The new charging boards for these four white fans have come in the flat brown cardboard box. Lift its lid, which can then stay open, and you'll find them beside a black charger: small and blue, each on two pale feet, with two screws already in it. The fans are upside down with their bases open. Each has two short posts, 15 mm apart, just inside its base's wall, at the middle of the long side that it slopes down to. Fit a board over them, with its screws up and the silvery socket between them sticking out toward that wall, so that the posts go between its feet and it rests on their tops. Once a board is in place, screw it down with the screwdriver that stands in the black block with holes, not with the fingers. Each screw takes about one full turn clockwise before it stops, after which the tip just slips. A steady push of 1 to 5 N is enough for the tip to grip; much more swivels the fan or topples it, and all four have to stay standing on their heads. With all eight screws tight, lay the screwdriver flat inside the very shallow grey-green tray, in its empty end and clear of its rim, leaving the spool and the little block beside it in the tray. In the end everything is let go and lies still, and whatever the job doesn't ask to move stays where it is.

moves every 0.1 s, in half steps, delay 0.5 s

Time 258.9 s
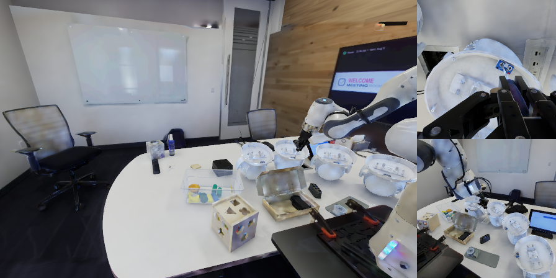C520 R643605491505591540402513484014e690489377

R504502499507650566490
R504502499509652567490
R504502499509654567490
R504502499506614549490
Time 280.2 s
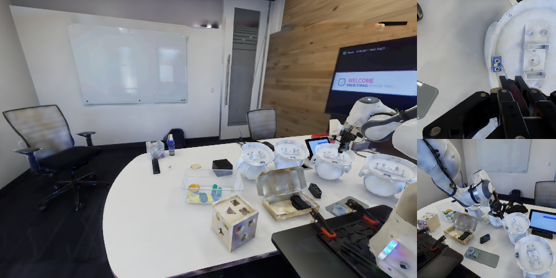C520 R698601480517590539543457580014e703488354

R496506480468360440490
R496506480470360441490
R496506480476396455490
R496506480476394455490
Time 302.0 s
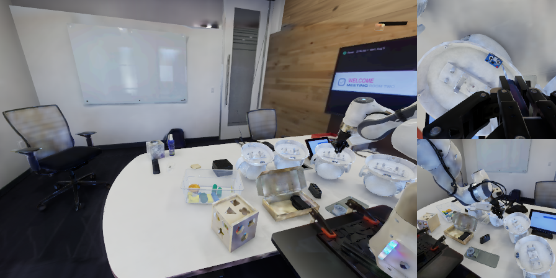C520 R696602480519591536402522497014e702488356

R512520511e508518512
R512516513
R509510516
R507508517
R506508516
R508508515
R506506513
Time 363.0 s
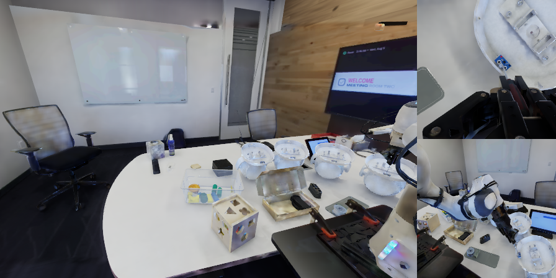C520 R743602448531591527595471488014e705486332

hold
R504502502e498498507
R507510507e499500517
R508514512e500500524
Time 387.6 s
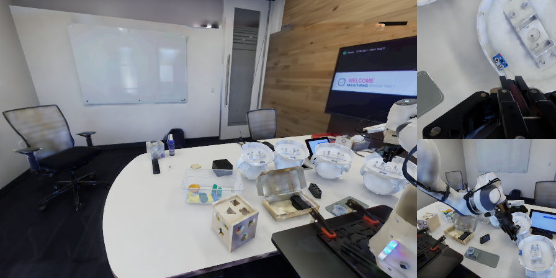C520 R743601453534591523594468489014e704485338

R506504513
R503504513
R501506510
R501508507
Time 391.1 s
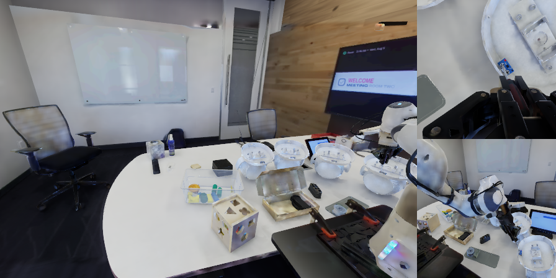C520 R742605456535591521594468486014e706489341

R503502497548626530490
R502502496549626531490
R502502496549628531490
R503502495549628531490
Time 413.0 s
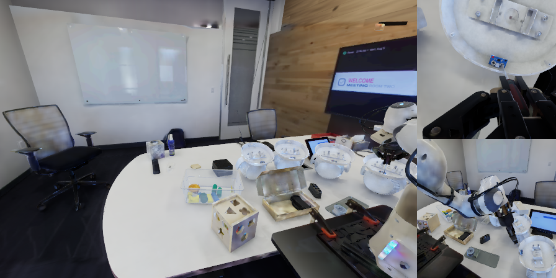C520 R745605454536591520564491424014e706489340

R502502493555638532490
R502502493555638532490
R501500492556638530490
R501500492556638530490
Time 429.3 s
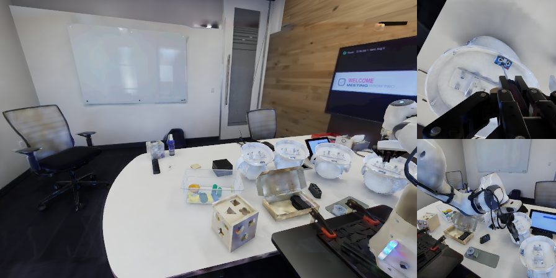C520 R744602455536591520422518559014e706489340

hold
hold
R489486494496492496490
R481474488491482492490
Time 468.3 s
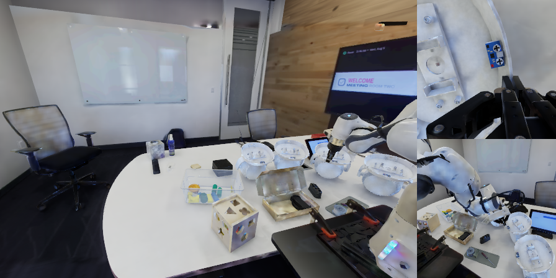C520 R695624493519591537439540432006e704505372

R488498468494496500495
R488498471
R488498471
R488498471
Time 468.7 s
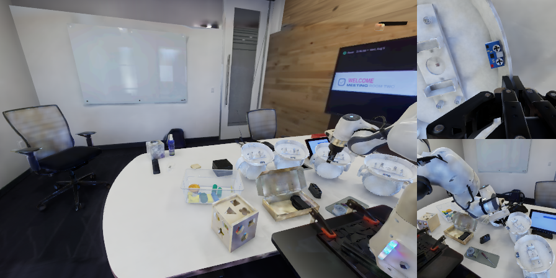C520 R696624491518591538441541430006e705505371

R488498471
R489496472
R493494477
R498492486
R500490494
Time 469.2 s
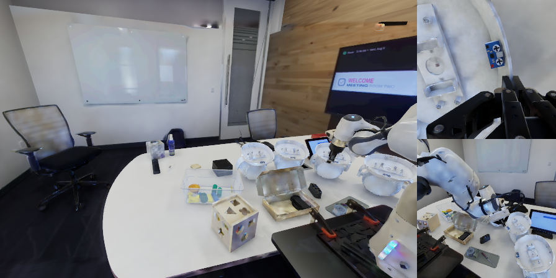C520 R696624491517591539442541430006e705505370

R504490502
R505492506
R507492507
R505494509
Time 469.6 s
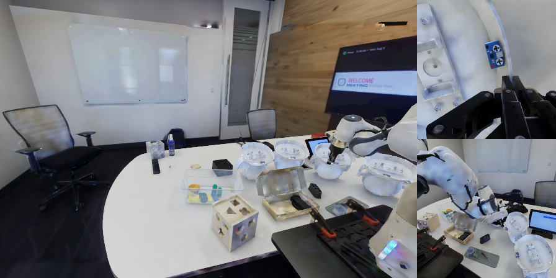C520 R694625488517591537443540428006e705504369

R505494509
R505496509
R504496507
R502498509
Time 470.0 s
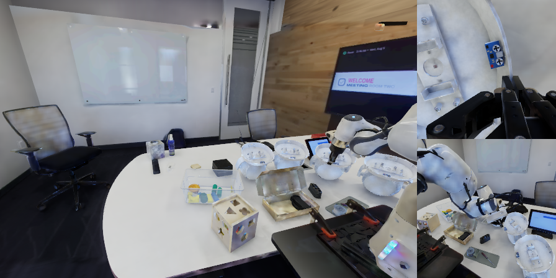C520 R693624486516592536442539428006e705503369

R501498507
R500500506
R498502504
R498502504
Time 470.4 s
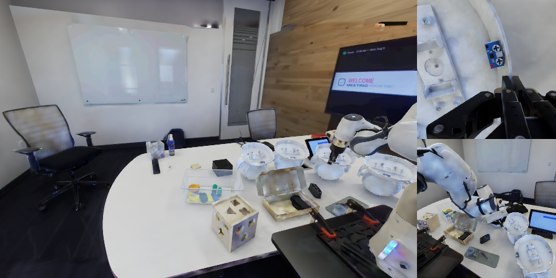C520 R694624486517592536443539428006e705503369

R498502504
R498502504
R498502504
R498502504
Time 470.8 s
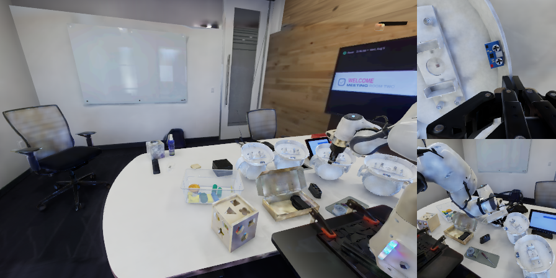C520 R694623487517591536443540428006e705502369

R498502504
R498502504
R500502503
R500502503501500501515
R500502503501500501515
R499502501501500501514
R497504500
R497504500
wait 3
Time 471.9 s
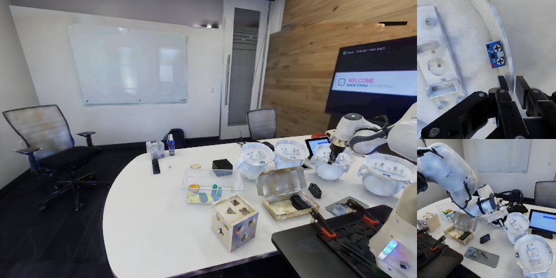C520 R694623487517591537443540428021e705503369

hold
hold
hold
R499490496
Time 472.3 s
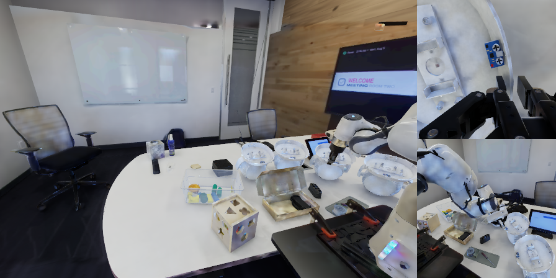C520 R694624487517592537442539428021e705503369

R498482491
R495466486
R493450477
R477428465499496499500
R462412451496492498500
R439424455495488497500
R423444461496488496500
R417466467495488494500
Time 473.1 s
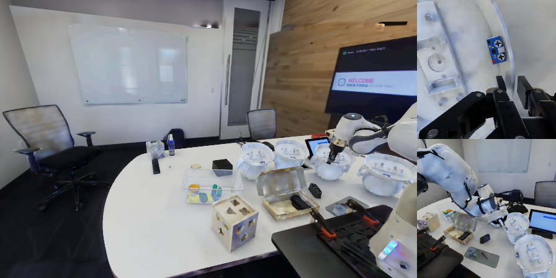C520 R693622489516591538442540429021e705502368

R412482476493490495500
R412490485495494497500
R417492491495496494500
R417494494495496494500
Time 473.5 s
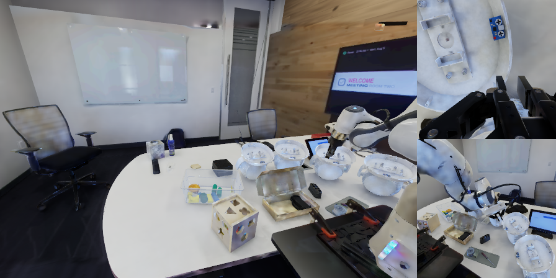C520 R687612488513591540445540427021e704497365

R417492496496496493500
R419492497496496493500
R421492498496496493500
R419494499496496493500
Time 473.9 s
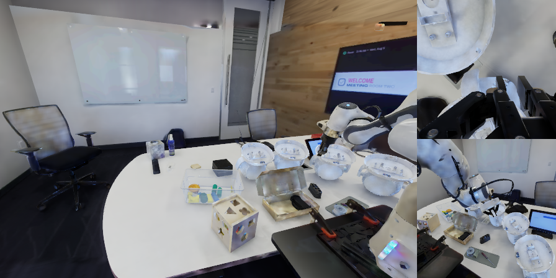C520 R672609487510591540450539423021e701494367

R422494500498496494500
R420498504498496494500
R423500507499496493500
R430502511499496493500
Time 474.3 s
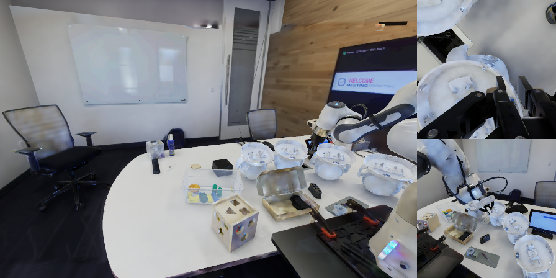C520 R658609489507591540455539420021e697493372

R450502513
R469516517500500497500
R486526518
R495536518500502497500
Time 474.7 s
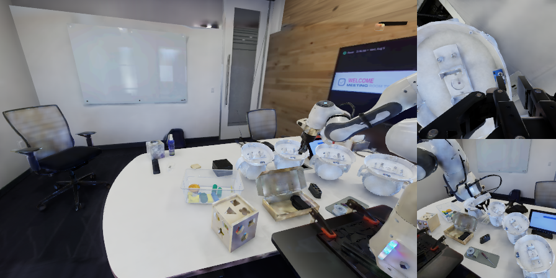C520 R644608490506592540459539417021e693493377

R496538517
R495534515500502497500
R496528514
R499524514
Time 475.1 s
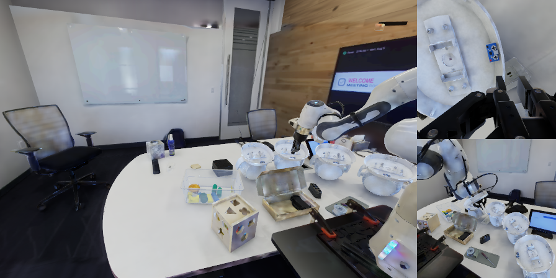C520 R634609492505591540463539416021e690495382

R501522513500502497500
R501522513
R501520510
R502514509
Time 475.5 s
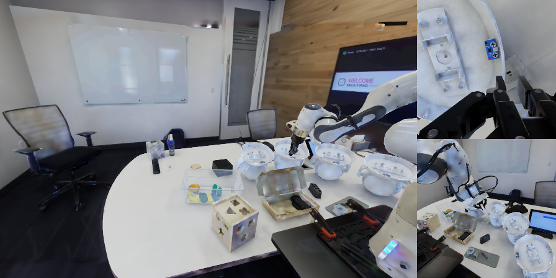C520 R632613493505592540464539415021e690498385

R505510506
R507508505
R510506502500502494500
R508506501500502494500
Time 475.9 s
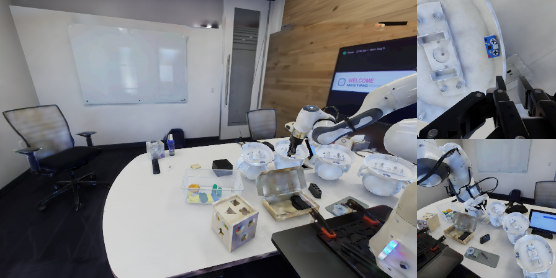C520 R631615495504592540464539415021e689500387

R506504500
R503502500
hold
hold
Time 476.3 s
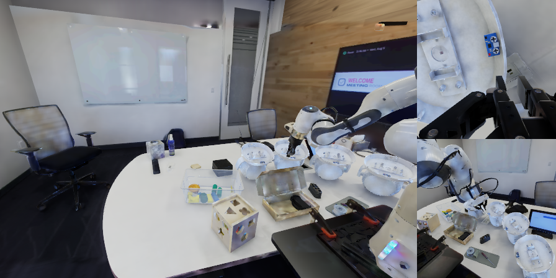C520 R631616496504592540464539415021e689501388

hold
hold
hold
R503510503
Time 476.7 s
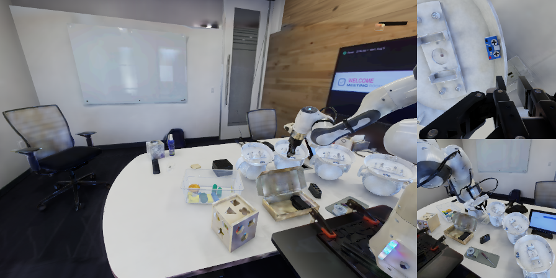C520 R631617496506591540464539415021e689502388

R502518509
R502526511
R498524513
R495524512
R494522511
R494520511
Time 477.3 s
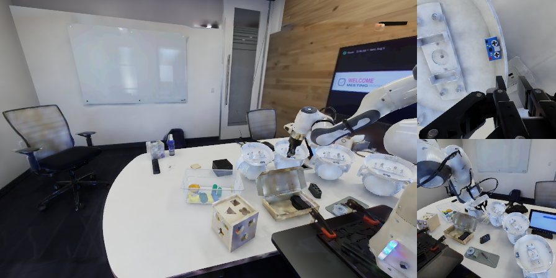C520 R632617496506591540464540415021e689502388

R494520511
R494520511
R494518508
R493514507500500503480
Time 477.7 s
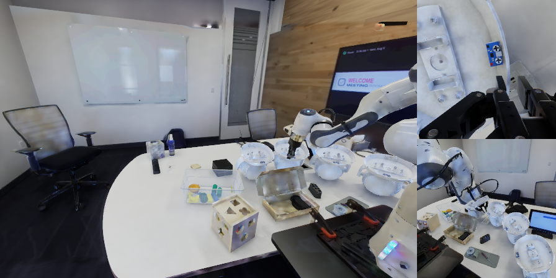C520 R633621497508591540465540416021e688504390

R493508504500500503480
R493506504500500503483
R494504502500500503493
R494504502500498503494
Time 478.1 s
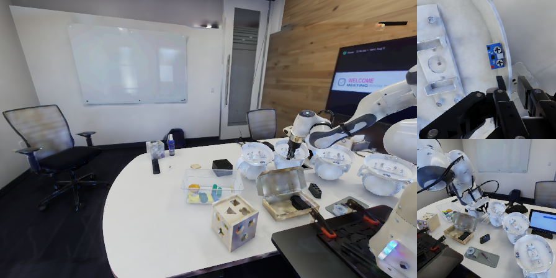C520 R633623498508591540464540416021e688505391

R494504502500498503494
R494504502
R494504502
R494504502
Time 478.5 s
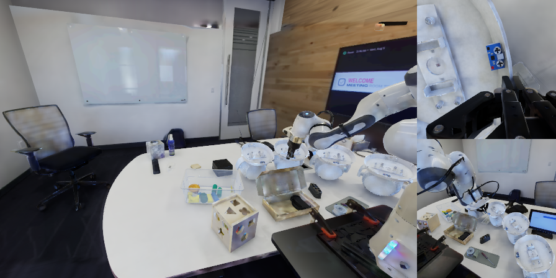C520 R633623499508591540464540416006e688506391

R493504501
R494504500
R494506500
R494504500
R494504500
R494506500
R494506500
R496504498
R496504498
R496504498
R496504498
R496504498
R496504498
R497504497
R496502493
R498498489499494501495
R500498484499492501495
R501498480499490501495
R502498475500490503495
R503498470500490503495
R503498468500490503495
R501496465499490501495
R501496462499490501495
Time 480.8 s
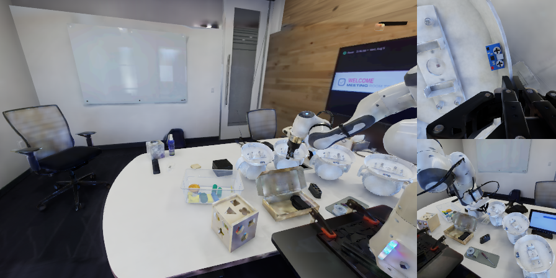C520 R633623499507591540465540416006e688507392

R501496459497490500495
R501496456497490500495
R503494455496490501495
R504494454496490501495
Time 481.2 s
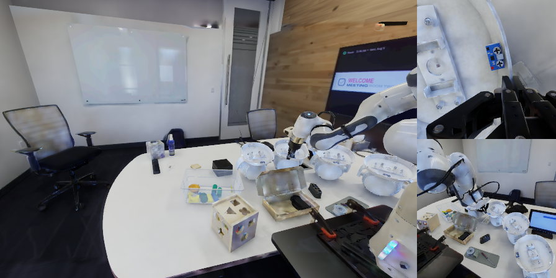C520 R633624499505591541467541415006e689507391

R504494454497490500495
R504496456497494500495
R502496460
R502494463
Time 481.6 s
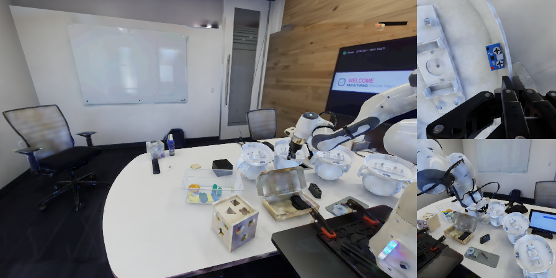C520 R633624497504591542470541414006e690507390

R504494465
R504494465
R502494466
R503494468
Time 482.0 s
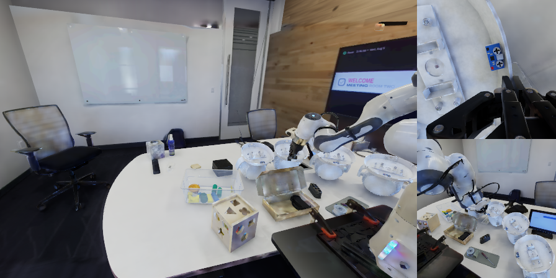C520 R634624496502591542472541413006e691507389

R506492476
R506490486
R506490498
R504490504
